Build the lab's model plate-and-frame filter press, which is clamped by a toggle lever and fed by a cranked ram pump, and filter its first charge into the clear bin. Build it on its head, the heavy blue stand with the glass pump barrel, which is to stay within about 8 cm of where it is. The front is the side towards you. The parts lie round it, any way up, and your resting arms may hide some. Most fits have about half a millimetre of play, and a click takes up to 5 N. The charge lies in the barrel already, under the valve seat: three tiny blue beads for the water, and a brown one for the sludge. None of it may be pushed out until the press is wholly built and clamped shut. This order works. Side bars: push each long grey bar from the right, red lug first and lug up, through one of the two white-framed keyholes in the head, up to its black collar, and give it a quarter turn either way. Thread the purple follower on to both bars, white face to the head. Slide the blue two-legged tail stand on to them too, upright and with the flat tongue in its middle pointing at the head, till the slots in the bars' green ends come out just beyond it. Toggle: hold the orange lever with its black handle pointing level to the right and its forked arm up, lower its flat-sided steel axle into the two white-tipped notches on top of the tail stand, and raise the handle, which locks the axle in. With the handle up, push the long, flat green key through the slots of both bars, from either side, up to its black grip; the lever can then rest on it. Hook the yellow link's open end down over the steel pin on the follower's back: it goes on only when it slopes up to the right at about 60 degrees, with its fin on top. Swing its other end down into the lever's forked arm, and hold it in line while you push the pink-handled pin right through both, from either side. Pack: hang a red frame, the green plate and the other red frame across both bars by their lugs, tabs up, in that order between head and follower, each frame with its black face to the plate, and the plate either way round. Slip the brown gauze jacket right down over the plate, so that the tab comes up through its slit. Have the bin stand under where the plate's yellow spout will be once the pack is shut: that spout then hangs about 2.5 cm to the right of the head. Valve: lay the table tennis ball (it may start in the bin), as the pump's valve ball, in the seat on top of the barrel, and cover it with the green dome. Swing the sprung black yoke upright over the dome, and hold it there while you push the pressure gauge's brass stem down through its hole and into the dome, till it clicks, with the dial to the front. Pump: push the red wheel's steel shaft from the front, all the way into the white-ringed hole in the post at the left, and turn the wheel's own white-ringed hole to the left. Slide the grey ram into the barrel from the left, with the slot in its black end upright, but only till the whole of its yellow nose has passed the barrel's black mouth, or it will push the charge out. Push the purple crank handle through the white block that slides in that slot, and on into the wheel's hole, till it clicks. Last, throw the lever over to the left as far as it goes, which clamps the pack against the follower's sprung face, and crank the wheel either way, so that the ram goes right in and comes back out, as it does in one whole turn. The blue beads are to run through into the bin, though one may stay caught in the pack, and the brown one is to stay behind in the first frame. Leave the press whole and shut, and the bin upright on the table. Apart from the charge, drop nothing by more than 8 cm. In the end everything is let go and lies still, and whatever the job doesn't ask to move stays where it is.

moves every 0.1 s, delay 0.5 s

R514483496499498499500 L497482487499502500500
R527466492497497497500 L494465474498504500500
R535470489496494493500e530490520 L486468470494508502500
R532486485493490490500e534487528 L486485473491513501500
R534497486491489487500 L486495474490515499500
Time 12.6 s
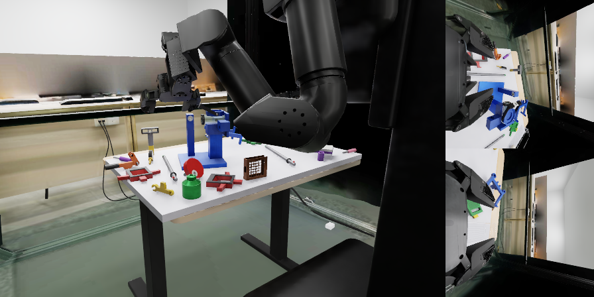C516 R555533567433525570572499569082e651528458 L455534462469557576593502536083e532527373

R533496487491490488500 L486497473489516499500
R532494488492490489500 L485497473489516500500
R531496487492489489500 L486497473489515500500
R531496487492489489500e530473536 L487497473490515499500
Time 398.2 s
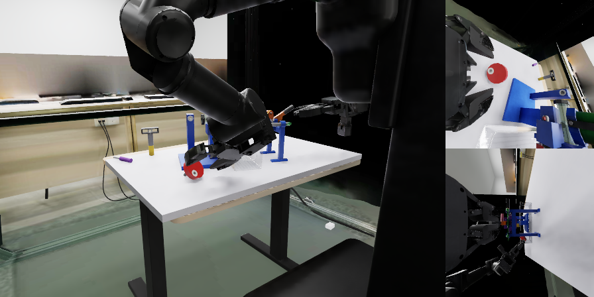C516 R563541512404516477524500403007e672468525 L475574450431560542569534564083e474488368

L496504502
L498503502
L499501502501500500460
L500500501501500500460
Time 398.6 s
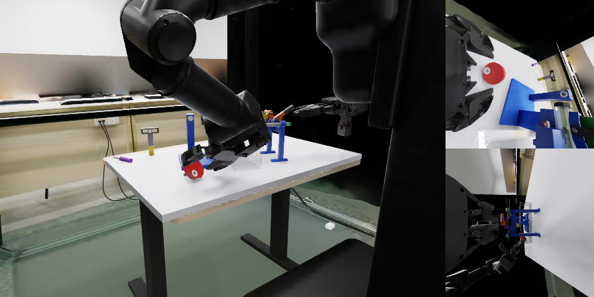C516 R563541512404516477524500403007e672468525 L473575451431559542568534565083e474489368

L500500501500500500460
L501500501500500500460
L501500501500500500460
L501500501500500500460
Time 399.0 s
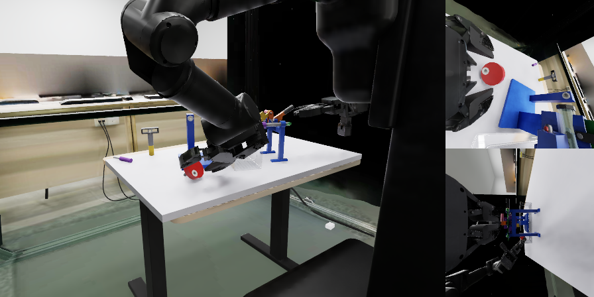C516 R563541512404516477524500403007e672468525 L472576452431559542568534565081e475489367

L500500501500500500460
hold
hold
hold
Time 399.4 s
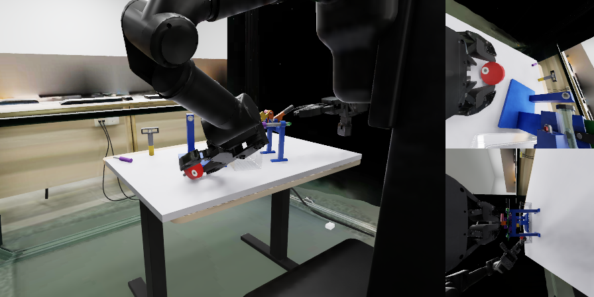C516 R563541512404516477524500403007e672468525 L472576452431559542568534565064e475490367

hold
L500486503501502502490
L500473506501505505490
L498472513502510510490
L498479517502513513490
L499485517501514514490
L499486516501514514490
L498485517502514514490
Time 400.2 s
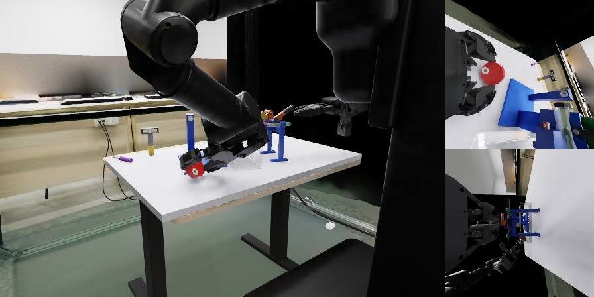C516 R563541512404516477524500403007e672468525 L472573453431558543569535564064e474489367

L498485517502514515490
L498485517501514515490e502499496
L499486517501514514490e502498495
L498485515502513514490
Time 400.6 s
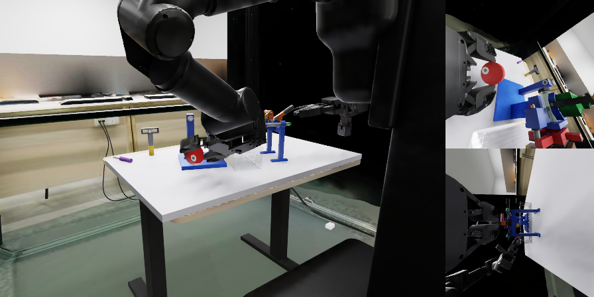C516 R563541512404516477524500403007e672468525 L472565459431545557572546552064e474487367

L498486515502513515490
L499486516501514515490
L499485517501514514490
L498484517502514514490
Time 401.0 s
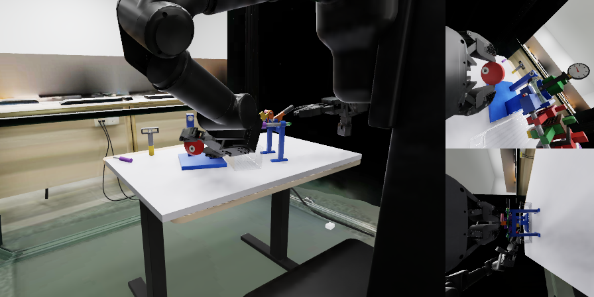C516 R563541512404516477524500403007e672468525 L471559467436530571570560538064e473486366

L498485517502514515490
L499485516502514515490
L499485516502514514490
L499485516501514514490
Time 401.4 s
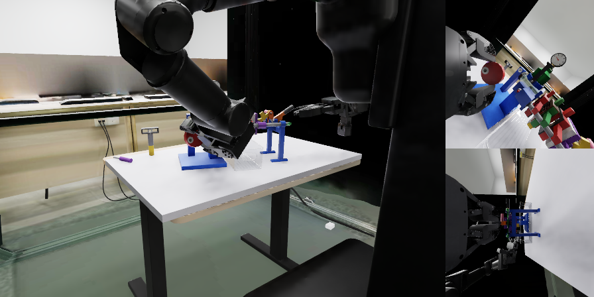C516 R563541512404516477524500403007e672468525 L471553474447516583563573526064e473485366

L499484517501514515490
L498489511502508509490
L497494504502502503490
L500498500
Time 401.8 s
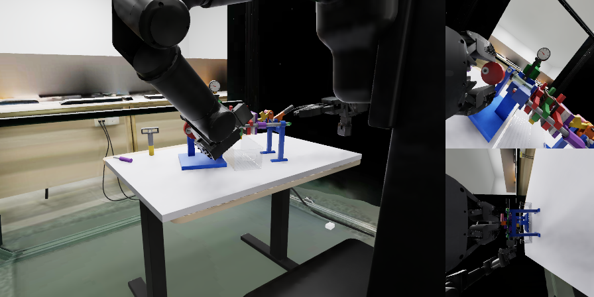C516 R563541512404516477524500403007e672468525 L471548481463505593551584516064e472482366

L502498501
L502498501
L502498500
L501498500
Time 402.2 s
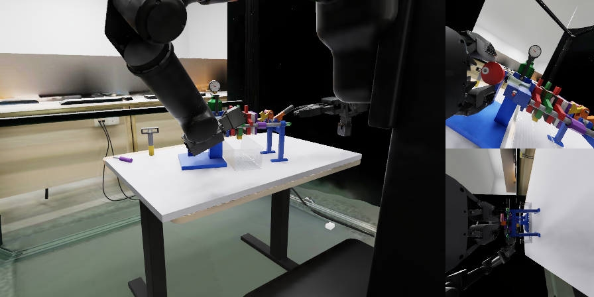C516 R563541512404516477524500403007e672468525 L471544486476500597540591510064e471480367

L501498500
L501498500
L501498500
L501498500
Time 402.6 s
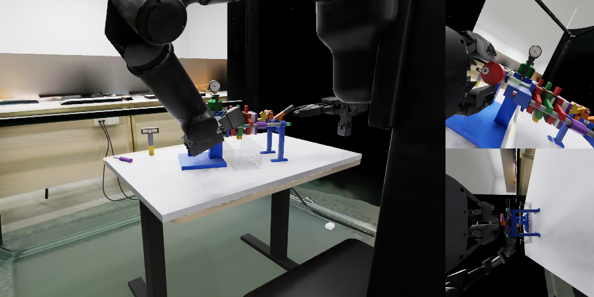C516 R563541512404516477524500403007e672468525 L471544486476500597540591510064e471481367

L501498500
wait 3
L500499504499501501490
L499498507
L497498507
L497498506
L498500506
L498500505
L498500504
L498500504
L498500504
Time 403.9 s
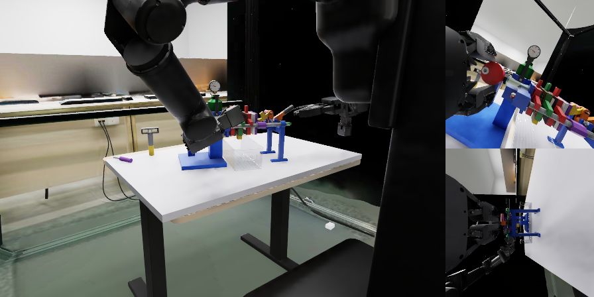C516 R563541512404516477524500403007e672468525 L471543488477500597539592509064e471480367

L498500504
L499500504
L499500503
L499499502
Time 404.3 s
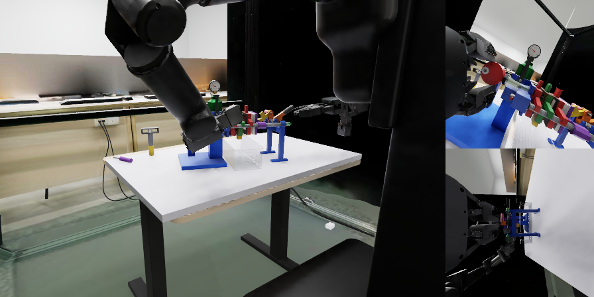C516 R563541512404516477524500403007e672468525 L470542489477500597539592509064e471481368

L499499502
L499499502
L499499502
L499499502
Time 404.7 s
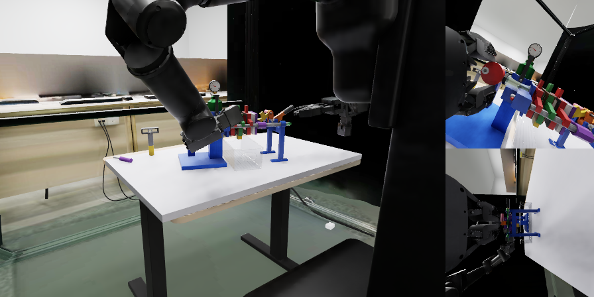C516 R563541512404516477524500403007e672468525 L470543490477500597539592509064e471482368

L499499502
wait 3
L499499503500501500508
L499499505
L499499506
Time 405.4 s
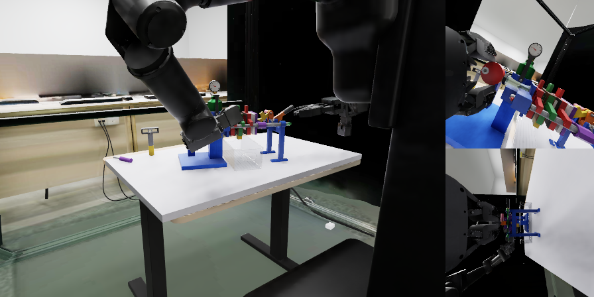C516 R563541512404516477524500403007e672468525 L470543490477500597539592509064e471482368

L499499506
L499499506
L499499506
L499499504
L499499502
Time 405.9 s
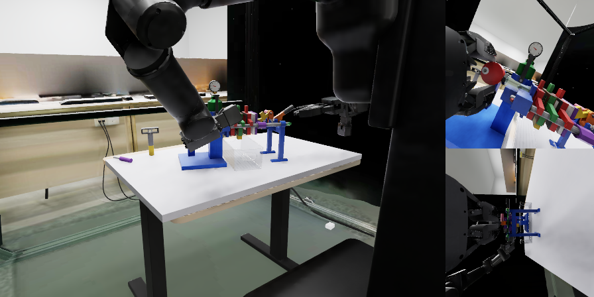C516 R563541512404516477524500403007e672468525 L469543491478501597539592508064e471482369

hold
hold
hold
L500499504
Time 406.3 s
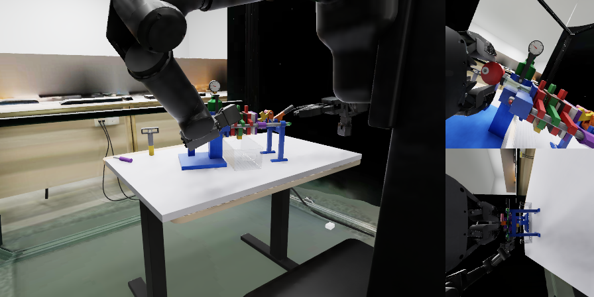C516 R563541512404516477524500403007e672468525 L469543494478501597539592508064e471483370

L499499506
L499499507
L499499506
L499499506
L499499506
L499499505
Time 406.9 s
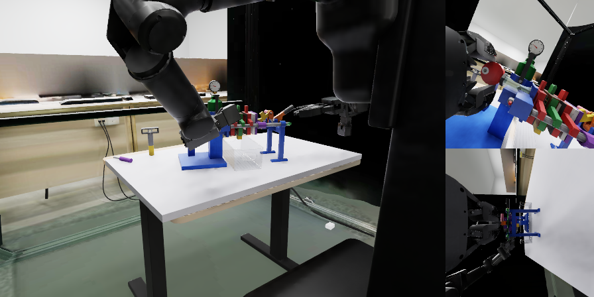C516 R563541512404516477524500403007e672468525 L469543495478501597539592508064e471484370

L499499503
hold
hold
hold
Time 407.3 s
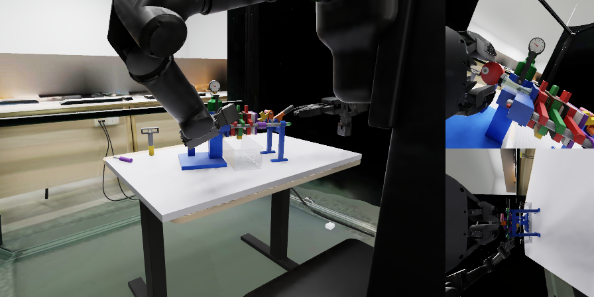C516 R563541512404516477524500403007e672468525 L468543497478501597539592508064e470485371

L500499502
L500499503
L500499502
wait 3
R492496498500501500500
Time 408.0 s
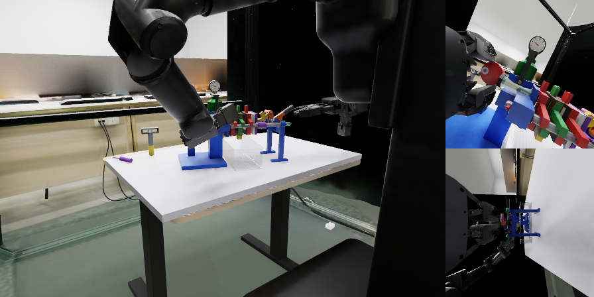C516 R563541512404516477524500403007e672468525 L468543498478501597539592508064e470485372

R485492497
R482484495
R483479496501501499500
R482477496
R480477494500500499500
R487486496
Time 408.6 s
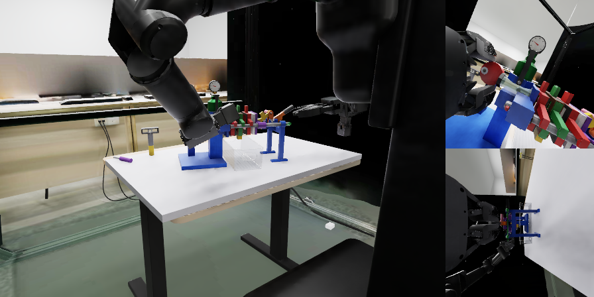C516 R562541511404517477523500403007e673468525 L468543498478501598539592508064e470485372

R495492498
R499498499
hold
hold
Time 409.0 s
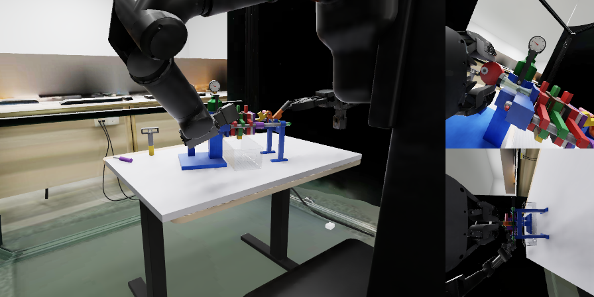C516 R555534510404519479522500402007e675465523 L468543498478501598539592508064e470485372

hold
hold
hold
hold
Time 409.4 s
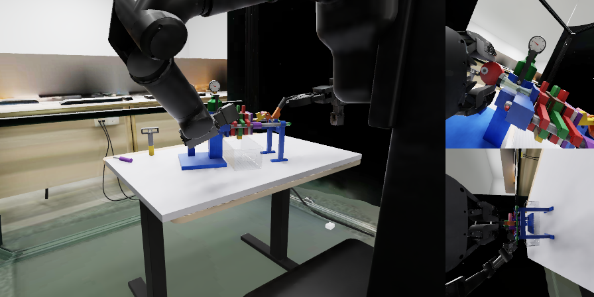C516 R553532509404520478522500402007e676465523 L468543498478501598539592508064e470485372

R493496499
R485492497500500499500
R488493497
R489494496501499499500
R489496497
R488494496
R493497498
R494499499500500499500
R493499499
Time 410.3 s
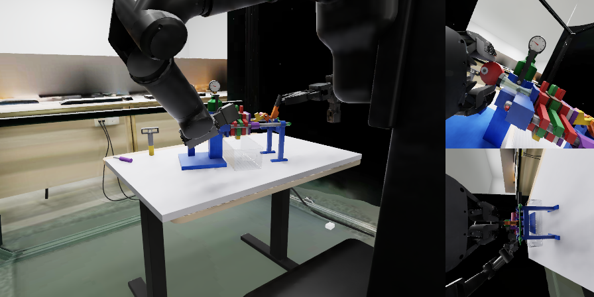C516 R549530508405521478522500402007e674464524 L468543498478501598539592508064e470485372

R492498497
R492499498
R493500498500500499500
R495501498
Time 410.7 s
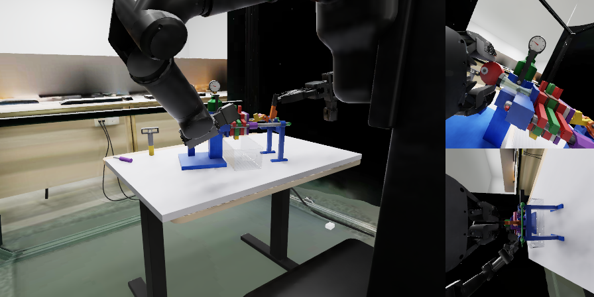C516 R545528507405522478522500403007e672463526 L468543498478501598539592508064e470485372

R497500499
hold
hold
hold
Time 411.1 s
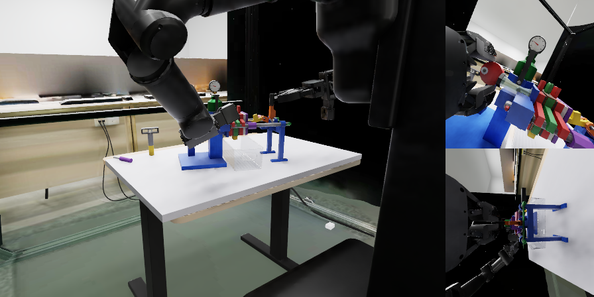C516 R542528507405522478522500403007e670463528 L468543498478501598539592508064e470485372

R493500498
R487500497501500499500
R486501496
R488501496500500498500
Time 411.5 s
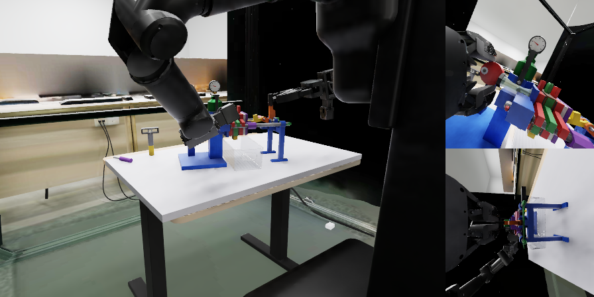C516 R541528506405523478522500403007e668463529 L468543498478501598539592508064e470485372

R490501497
R495501498
R495502499
R495503499
R494503499
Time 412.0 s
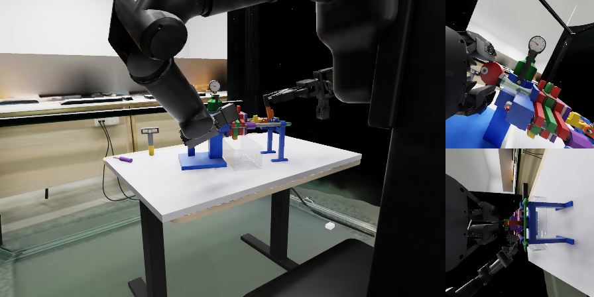C516 R537528505405525479522501403007e664462532 L468543498478501598539592508064e470485372

R494504499500500499500
R495504499
R498503500
R500503500
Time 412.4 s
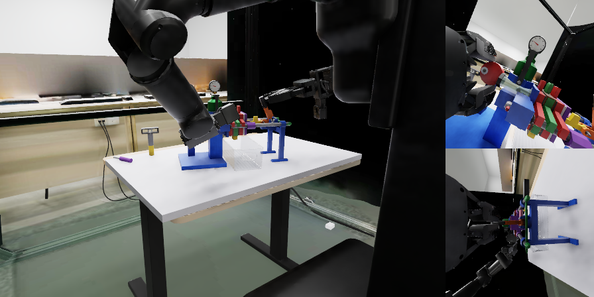C516 R534528504406525478522500403007e661462533 L468543498478501598539592508064e470485372

R501503500
R501503501
R501503501
R501503500
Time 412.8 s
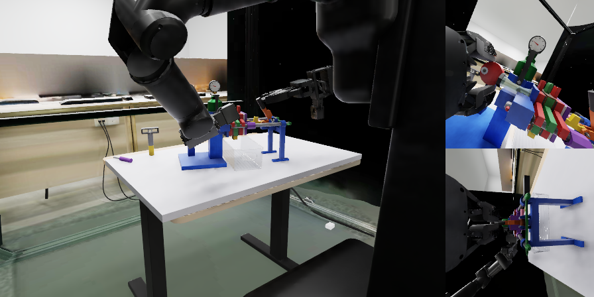C516 R532528504406526478523500403007e658462535 L468543498478501598539592508064e470485372

R501503500
R501503501
R501503501
R501503500
R501503500
R501503501
R501503501
R500504500
R498505500
R499504500
R501504501
R501504501
R501504501
R501504501
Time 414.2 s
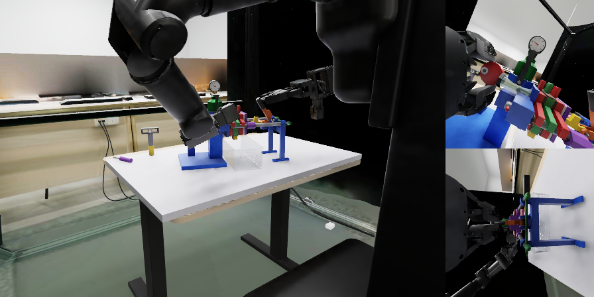C516 R531528504406525478523500403007e658462535 L468543498478501598539592508064e470485372

R501504501
R501504501
R501503500
R501503500
R501503501
R501504501
R501504500
R501503500
R501503501 L500500500500500500518
R501503501 L500500500500500500518
R501504500 L500500500500500500514
R501504500 L501504498499500500507
R501503501 L502505497
R501503501 L501505497
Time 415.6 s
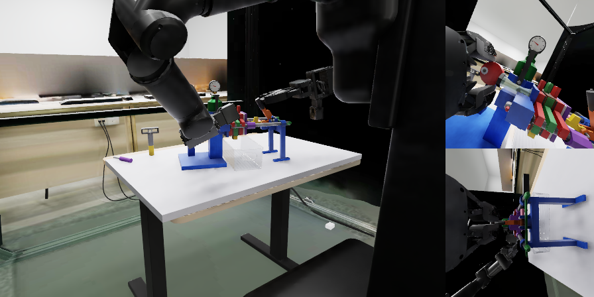C516 R531528503406525478523500403007e657463535 L468543498478500598539592508065e470485372

R501503500 L501505497
R501503500 L501505497
R513498503 L503504483
R525493506 L504504468499500499500
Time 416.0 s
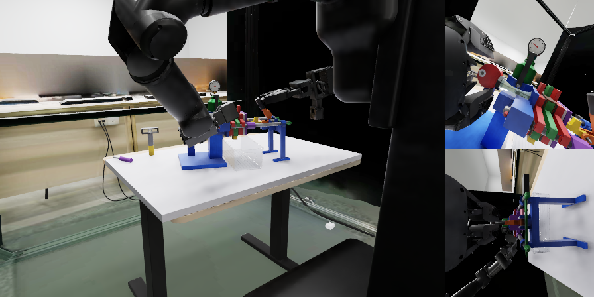C516 R531528503406525478523500403007e658463535 L467541499478499597539592510082e470485372

R528490506 L505506462
R525488504 L490502472498498494500
R526487504 L476499481497497489500
R526487505 L465495485498496489500
R516491503 L475495491499497494500
R505496501 L475497494498496492500
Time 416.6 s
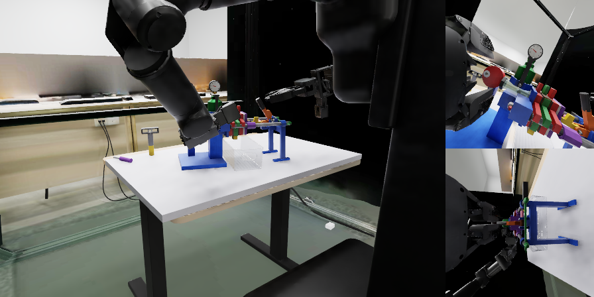C516 R537527505406526479522500403007e665462531 L468541492477499597539592510082e470482369

R500499498 L470497495498496486500
L469496495498496489500
L471498498498495488500
L471500500498494484500
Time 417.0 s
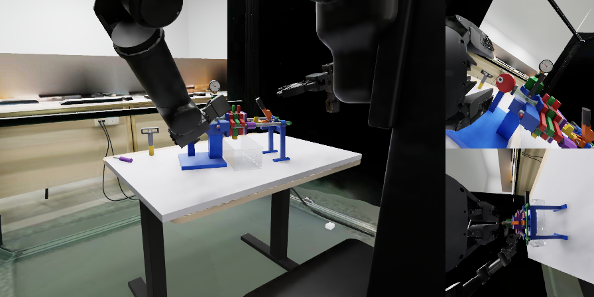C516 R547523508406527479522500402007e679462520 L460539485474503596550586510082e470474365

L469501503498493482500
L473502505498493482500
L477503508498494482500
L477504509498494482500
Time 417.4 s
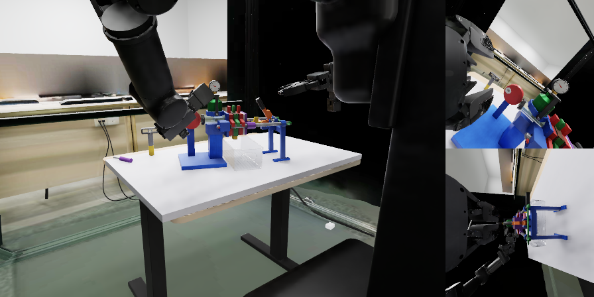C516 R548522508406526479522500402007e681463518 L449538483470510595563577511082e470470363

L478504509498493482500
L479505509498493482500
L483507513498493482500
L486509516498493482500
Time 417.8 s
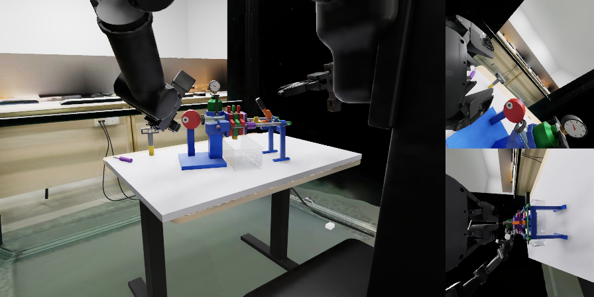C516 R548522507406526479522500403007e681463518 L439540484465522591579559516082e470469363

L494512521498494481500
L498513521498494483500
L500508515499497489500
L503506512500498493500
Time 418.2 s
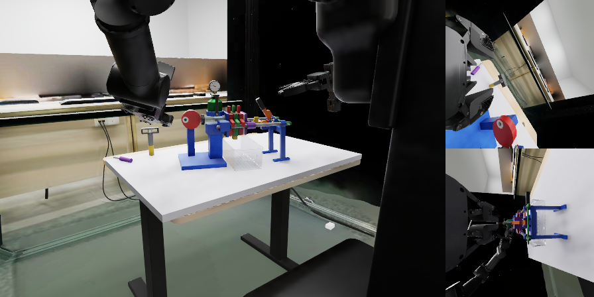C516 R548522507406526479522500403007e681463518 L430542488464533587590537523082e469470365

L503508510499497494500
L506509511499498494500
L503507509500499495500e502512505
L501506506500499496500e502510503
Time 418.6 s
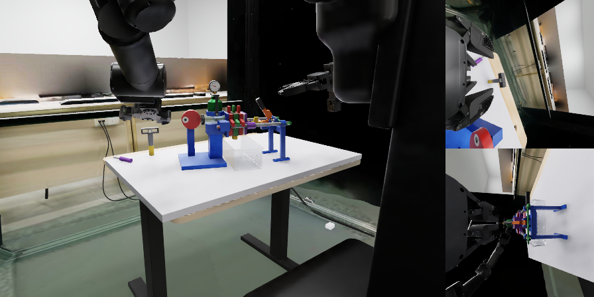C516 R548522507406526479522500403007e681463518 L428547495466544583594515530082e467474370

L502507503499498496500
L503508502499499497500
L503505504499499497500
L502504504499499497500
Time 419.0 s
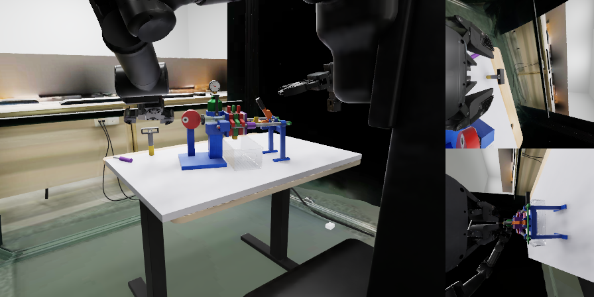C516 R548522507406526479522500403007e681463518 L429549500468547582594507533082e467477373

L502503504
L500503502
L500503500
L499502499
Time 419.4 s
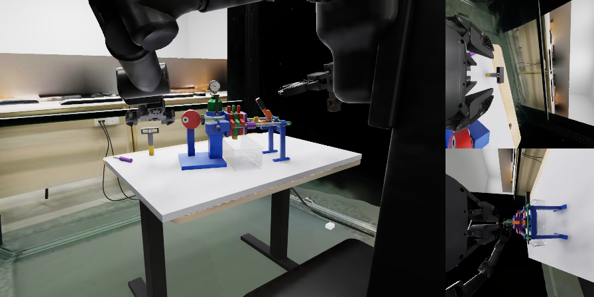C516 R548522507406526479522500403007e681463518 L430551502469549581594503534082e467480375

L499502499
L500502499
L500502499
L500502499
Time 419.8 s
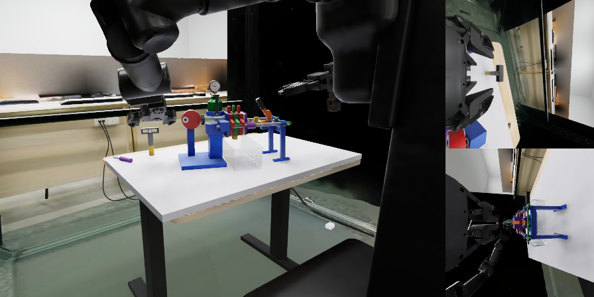C516 R548522507406526479522500403007e681463518 L431552503469550581594501535082e467481376

L500502499
L500502499
L500502499
L500502499
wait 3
L498507508500500499500
L496512515
L496511518
L496508514
L496506511
L496505509
L497504508
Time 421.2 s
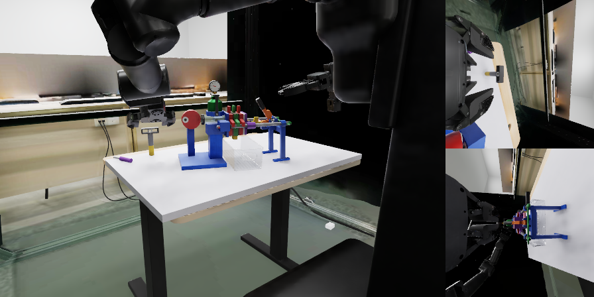C516 R548522507406526479522500403007e681463518 L430554505469550581594501535082e467483378

L498503506
L498503505
L498503505
L499503505
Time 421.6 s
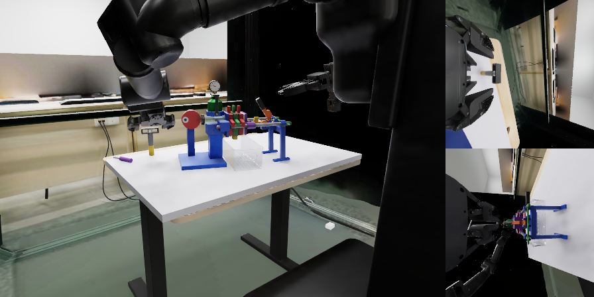C516 R548522507406526479522500403007e681463518 L428557510469550581594501535082e467487383

L499503505
L499502503500500500460
L499500501500500500460
L500500500500500500460
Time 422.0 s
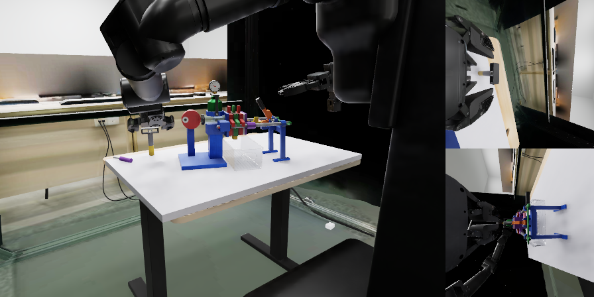C516 R548522507406526479522500403007e681463518 L427559513469550581594501535082e468489386

L500500500500500500460
L500500500500500500460
L500500500500500500460
L500500500500500500460
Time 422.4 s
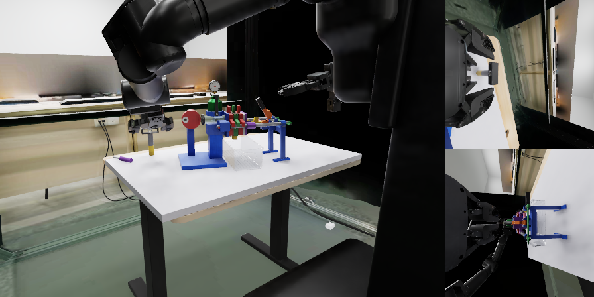C516 R548522507406526479522500403007e681463518 L427559514469550581594501535072e468490387

hold
hold
hold
hold
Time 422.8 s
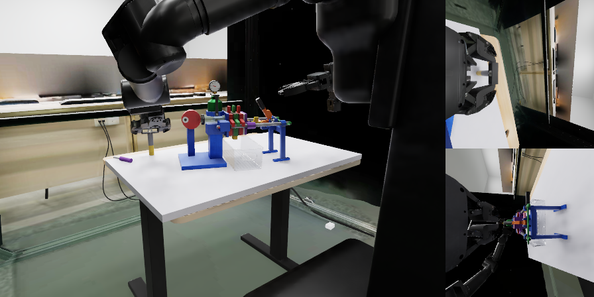C516 R548522507406526479522500403007e681463518 L427559514469550581594501535062e468490387

L500487494502500493490
L501474489504501486490
L497474484506501483490
L498483483506501483490
L501493480505500483490
L500495479504500483490
L500495479504501482490
L499494479505500482490
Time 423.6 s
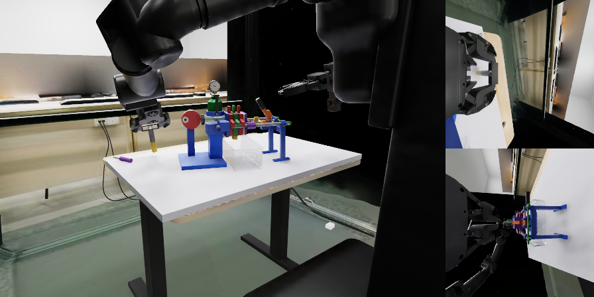C516 R548522507406526479522500403007e681463518 L428554511477551583593486534062e467486384

L499494479505500483490
L501495479505501483490
L502495480505501482490
L503496481504500482490
